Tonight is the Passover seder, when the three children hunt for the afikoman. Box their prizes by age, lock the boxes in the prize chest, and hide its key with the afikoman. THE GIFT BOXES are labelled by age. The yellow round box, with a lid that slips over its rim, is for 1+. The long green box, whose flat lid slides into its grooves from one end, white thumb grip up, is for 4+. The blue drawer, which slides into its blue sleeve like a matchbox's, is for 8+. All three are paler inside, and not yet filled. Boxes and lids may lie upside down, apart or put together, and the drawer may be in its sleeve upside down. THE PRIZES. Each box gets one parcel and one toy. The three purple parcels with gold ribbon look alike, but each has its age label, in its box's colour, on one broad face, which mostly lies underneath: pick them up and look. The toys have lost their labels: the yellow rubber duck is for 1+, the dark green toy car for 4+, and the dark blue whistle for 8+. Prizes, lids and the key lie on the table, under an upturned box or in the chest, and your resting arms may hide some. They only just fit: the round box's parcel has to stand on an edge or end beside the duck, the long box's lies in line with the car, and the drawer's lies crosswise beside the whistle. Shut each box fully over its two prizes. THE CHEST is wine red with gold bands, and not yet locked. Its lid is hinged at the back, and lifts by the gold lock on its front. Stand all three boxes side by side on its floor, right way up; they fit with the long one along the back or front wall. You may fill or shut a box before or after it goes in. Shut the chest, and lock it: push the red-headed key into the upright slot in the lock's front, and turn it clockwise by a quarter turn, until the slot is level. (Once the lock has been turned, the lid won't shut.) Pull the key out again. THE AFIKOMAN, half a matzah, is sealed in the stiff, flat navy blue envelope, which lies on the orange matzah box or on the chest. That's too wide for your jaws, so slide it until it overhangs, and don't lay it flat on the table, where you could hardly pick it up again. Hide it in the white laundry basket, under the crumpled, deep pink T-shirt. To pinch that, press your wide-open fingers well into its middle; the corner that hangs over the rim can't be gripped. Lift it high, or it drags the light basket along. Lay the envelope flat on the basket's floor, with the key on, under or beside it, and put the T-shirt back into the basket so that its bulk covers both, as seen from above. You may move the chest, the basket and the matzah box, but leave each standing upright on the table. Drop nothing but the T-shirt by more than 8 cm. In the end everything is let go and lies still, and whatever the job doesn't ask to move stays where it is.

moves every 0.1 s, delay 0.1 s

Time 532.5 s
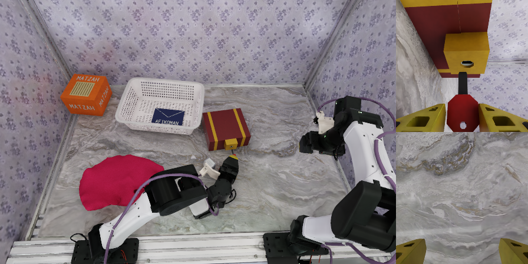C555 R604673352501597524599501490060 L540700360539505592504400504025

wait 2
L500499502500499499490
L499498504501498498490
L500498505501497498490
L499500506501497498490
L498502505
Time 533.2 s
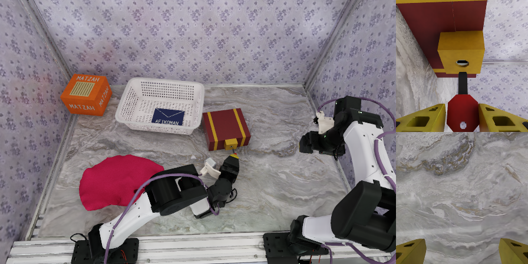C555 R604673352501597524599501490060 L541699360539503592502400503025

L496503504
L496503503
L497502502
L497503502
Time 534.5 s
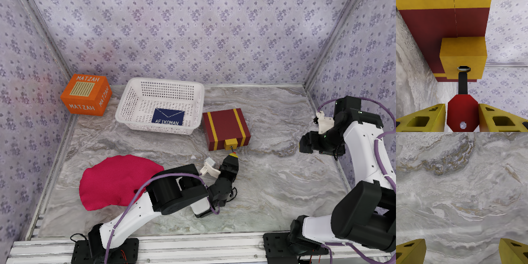C555 R604673352501597524599501490060 L540700362537503593501400502025

hold
L501500502
L501500505
L499500507
L498502509
L499503506
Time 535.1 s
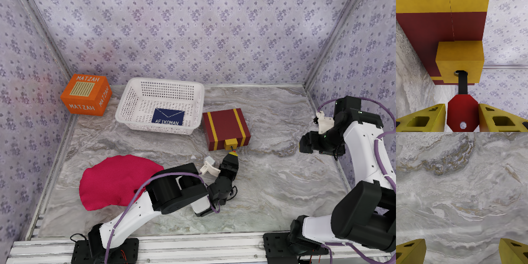C555 R604673352501597524599501490060 L540699363536502593500400502025

L501502504
L501502502
L501501502
L501502502
L501502502
L501502502
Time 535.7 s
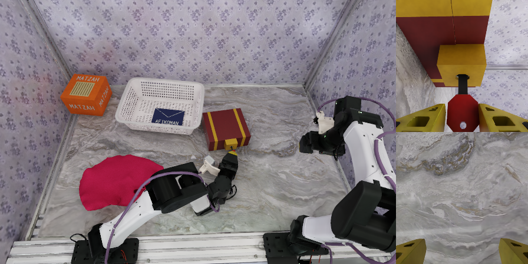C555 R604673352501597524599501490060 L540699364536502593500400502025

hold
hold
hold
hold
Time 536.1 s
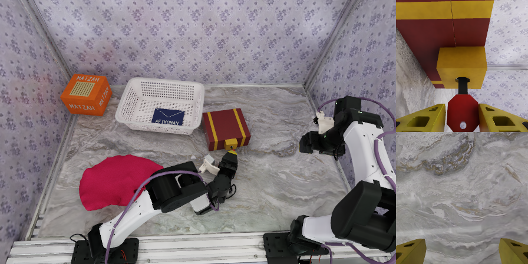C555 R604673352501597524599501490060 L540699365536502593500400502025

hold
L500505503499501505490
L499509507498501508490
L499511507498501517490
L498514504497501526490
L497513502495501532490
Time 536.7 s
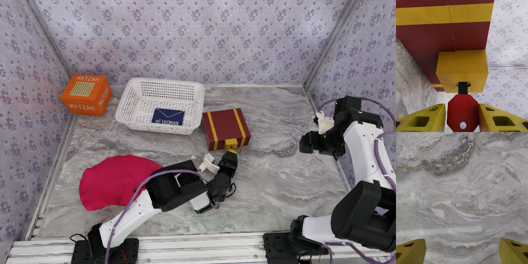C555 R604673352501597524599501490060 L540700366536503593505400501025

L496513502493501536490
L495513501493501536490
L494513500492501535490
L494513500493500534490
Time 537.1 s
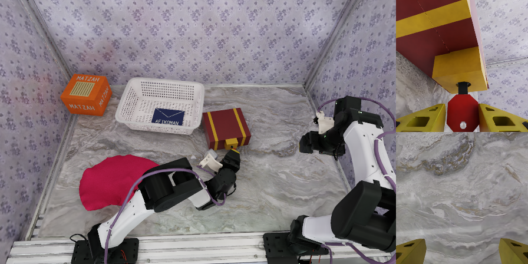C555 R604673352501597524599501490060 L540700366535513593527404504025

L493512500492500534490
L492512499493500533490
L491512497492500533490
L490511497493500533490
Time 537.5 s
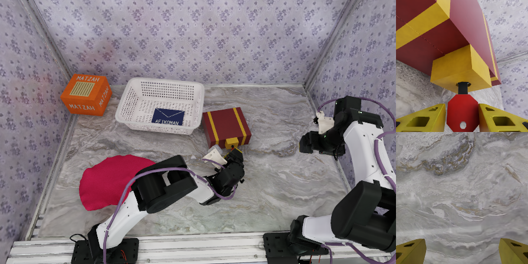C555 R604673352501597524599501490060 L541700367529527592552415508025

L489511497493500533490
L488511496493500532490
L488511496492501532490
L487510495492501532490
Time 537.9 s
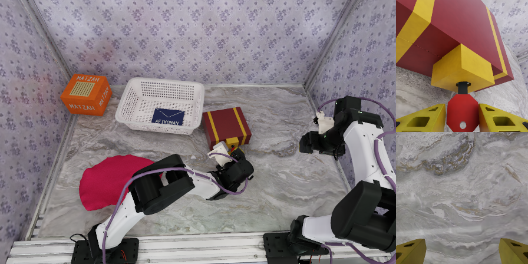C555 R604673352501597524599501490060 L541700367521536591571430512025

L487510495492501531490
L486510495492501531490
L486509495493500530490
L486509495494500530490
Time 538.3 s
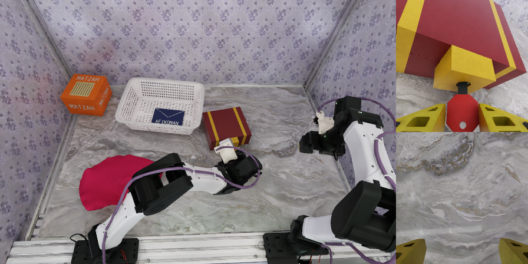C555 R604673352501597524599501490060 L541699367512546588585449515025

L486509495495499530490
L486509495497499530490
L486509495497499530490
L486508495498499529490
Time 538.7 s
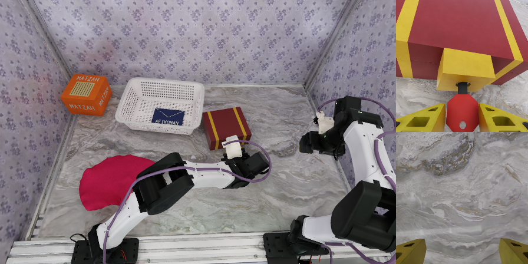C555 R604673352501597524599501490060 L542699367504552585593467516025

L486507495498499529490
L486507495498499528490
L486507495498499528490
L486506495498499527490
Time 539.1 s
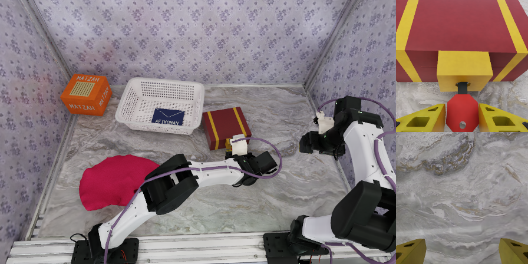C555 R604673352501597524599501490060 L542699367492555583598490516025

L487506495498499527490
L490505496499500522490
L494504497501500518490
L494505497501500514490
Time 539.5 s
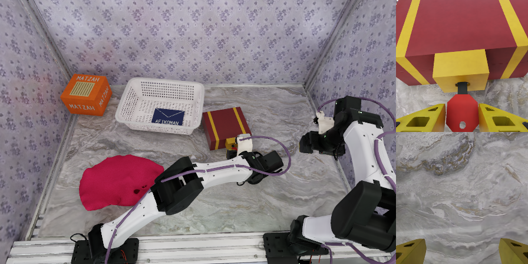C555 R604673352501597524599501490060 L542699367482556581598508516025

L494505497502500511490
L494504497502500508490
L494504497502500507490
L494504497502500507490
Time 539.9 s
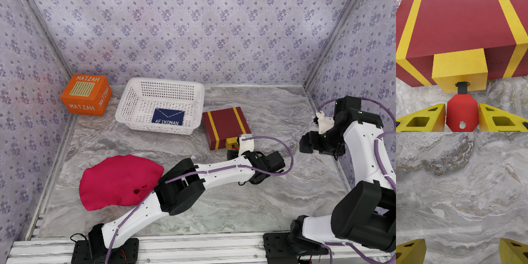C555 R604673352501597524599501490060 L542699368480555581598512516025

L494504497502500507490
L494504498501500506490
L494504498501500506490
L494504498501500506490
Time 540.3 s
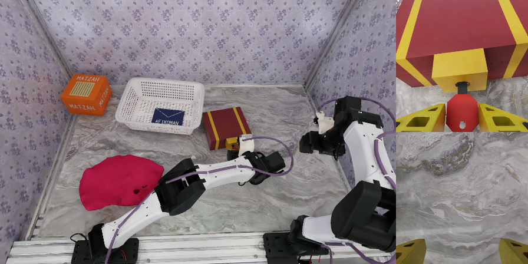C555 R604673352501597524599501490060 L542700368479554582598512517025

L494503498501500506490
L494503499500500505490
L494503499500500505490
L494503499500500505490
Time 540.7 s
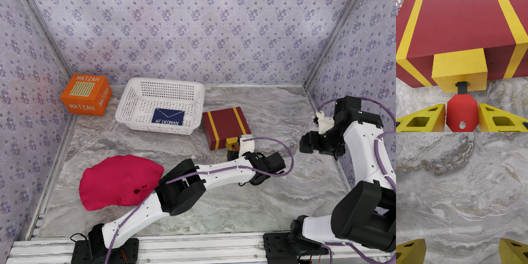C555 R604673352501597524599501490060 L542700368479553582598513517025

L497503499500500501490
L500502500501500496490
L500502500501500494490
L502501500500500491490
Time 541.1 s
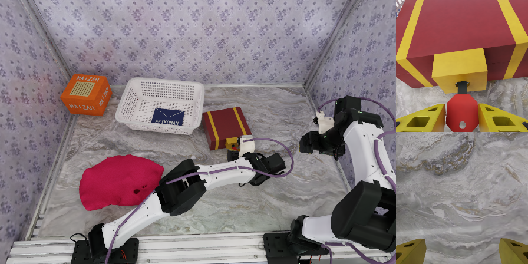C555 R604673352501597524599501490060 L542700367479551583598513517025

L503501500498501489490
L503500499498501488490
L502501499497501488490
L501501498496501489490
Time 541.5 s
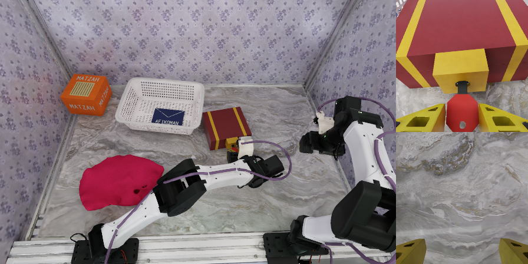C555 R604673352501597524599501490060 L542700367481549585598507518025

L501501498495501491490
L501500498494501492490
L501500495494501493490
L501501493494501493490
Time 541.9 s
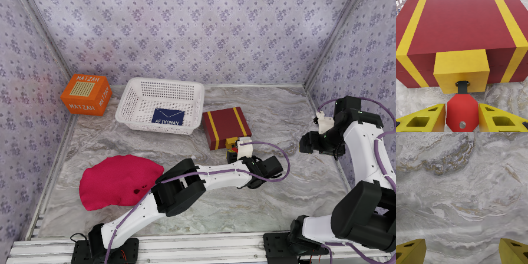C555 R604673352501597524599501490060 L542700367482548586598504518025

L501501491494501493490
L502501488493501493490
L502501486493501493490
L501501485493501494490
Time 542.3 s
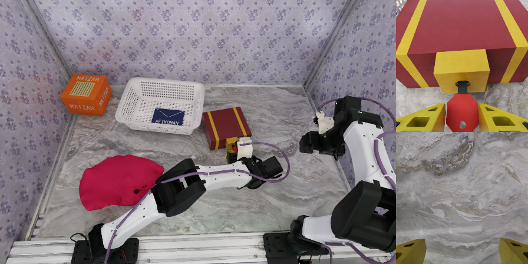C555 R604673352501597524599501490060 L542700367482547586598504518025

L501501484493501494490
L501501481492501494490
L501501478492500495490
L500501474492500495490
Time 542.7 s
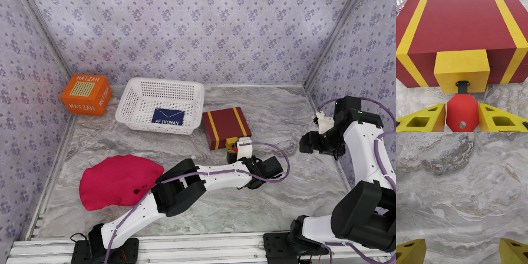C555 R604673352501597524599501490060 L542700367482547586598503519025

L502501463492500495490
L503501456492500494490
L510496458494500490490
L518492462496500486490
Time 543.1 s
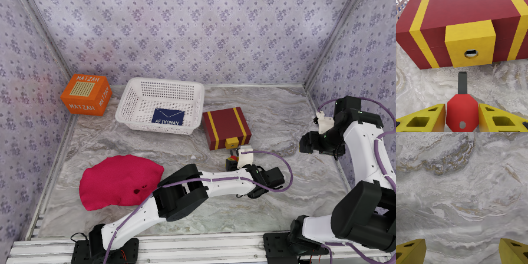C555 R604673352501597524599501490060 L541702358479549585598512517025

L518491475496499484490
L516490487497498483490
L515489496497497483490
L516489497497497483490
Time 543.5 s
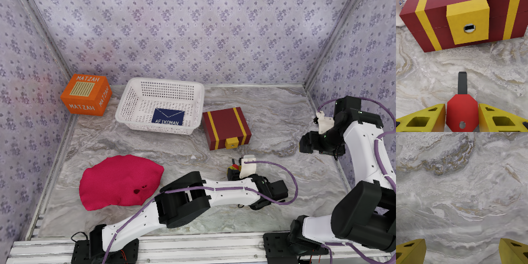C555 R604673352501597524599501490060 L541703350480549585598514515025

L516489498497497483490
L516490498497498483490
L514491499497498485490
L512492499498499487490
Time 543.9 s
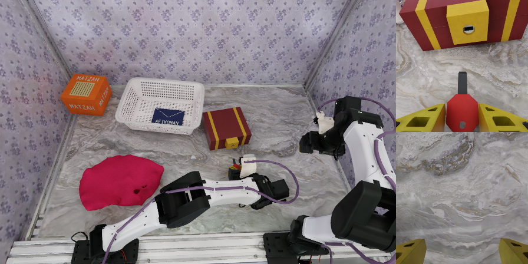C555 R604673352501597524599501490060 L542703350481551584598510516025

L511490500499499489490
L509488500500500492490
L506487501501500494490
L504487501501500496490
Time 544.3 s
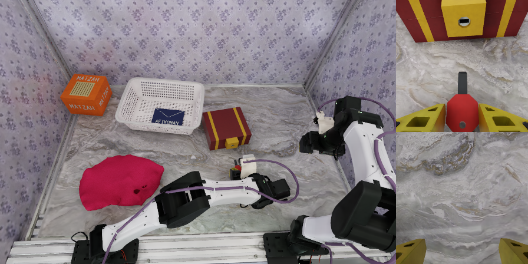C555 R604673352501597524599501490060 L544704350483554582598503518025

L503487501502500497490
L501489501
L500493501
L499498501
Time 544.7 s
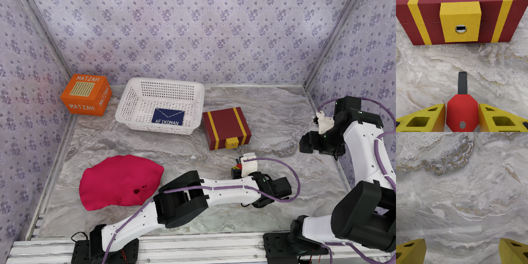C555 R604673352501597524599501490060 L545701350486554583598499518025

hold
L498502500
L498502500
L498502500
L498502500
L498502500
L498502500
L498502500
L498502500
L498502500
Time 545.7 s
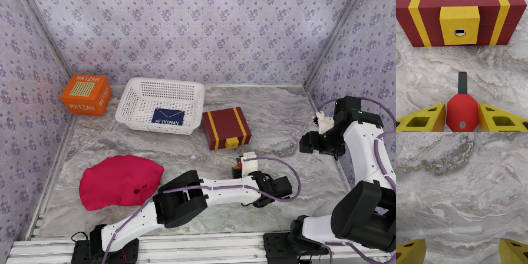C555 R604673352501597524599501490060 L546700350486554583598499518025

L499502500
L499503500
L499503500
L498489501499505502490
L497476502498509503490
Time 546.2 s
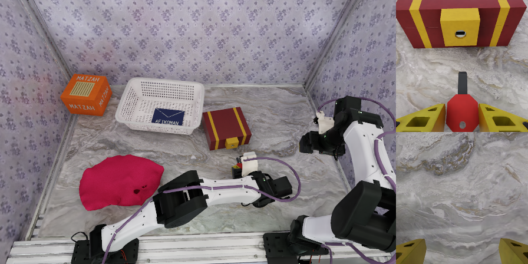C555 R604673352501597524599501490060 L546700350486553584598499518025

L493454504496514504490
L495432506494518501490
L488431514487521502490
L479441524481524505490
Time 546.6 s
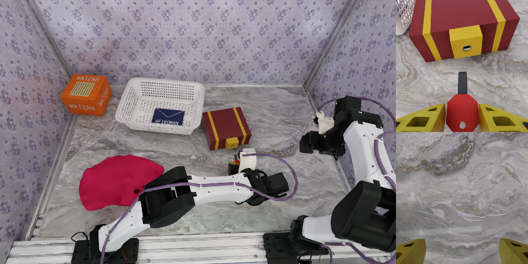C555 R604673352501597524599501490060 L542692349490554584599507508025

L469468537475526509490
L464491544471529512490
L464504546471533510490
L466507543472537506490
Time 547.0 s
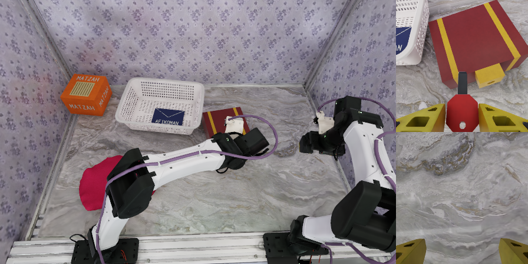C555 R604673352501597524599501490060 L527673365500569572599511489025

L468502539476541500490
L470495538480543495490
L472489539487544490490
L475484541492545486490
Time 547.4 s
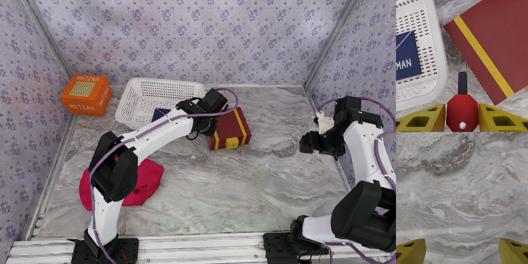C555 R604673352501597524599501490060 L511676381510583554593511466025

L478478545500545481490
L480477548506545479490
L479487551512544479490
L479495555516542479490
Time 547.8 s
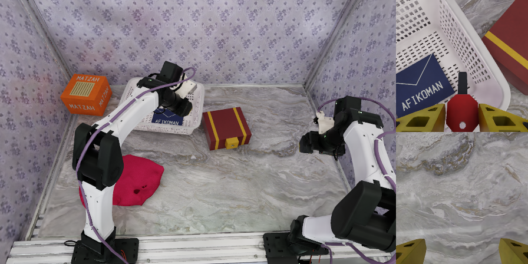C555 R604673352501597524599501490060 L490670399535582544578500437025

L483508551517535481490
L488514548518528483490
L499525534515521486490
L507531526512516488490
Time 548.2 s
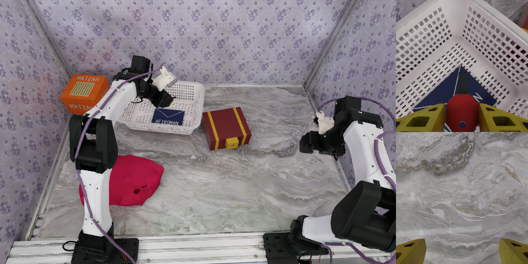C555 R604673352501597524599501490060 L475677414552575542563500423025

L512533515507513489490
L511538507503510490490
L512529504501509491490
L510517503502508491490
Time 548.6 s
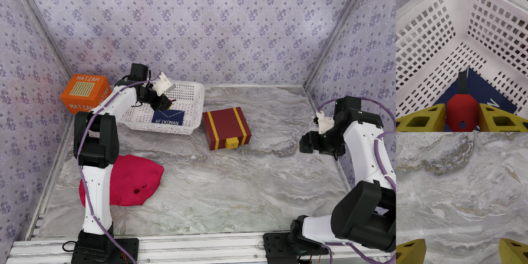C555 R604673352501597524599501490060 L475687417555572542559502419025

L510506505503508491490
L510502504503508491490
L510503503502507491490
L510503503502507491490
